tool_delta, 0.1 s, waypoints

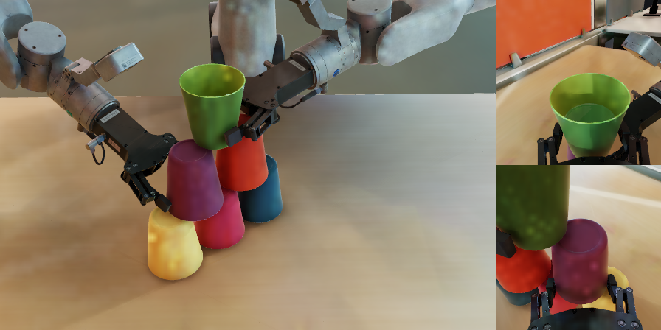R -92 454 504, 75 44 -50, -55 0 -83, 66. L -36 362 521, -80 17 -58, -59 0 81, 70. Camera 556, 0 64 77, 100 0 0

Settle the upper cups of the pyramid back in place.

R499500500501500499494 L499501494501500501501
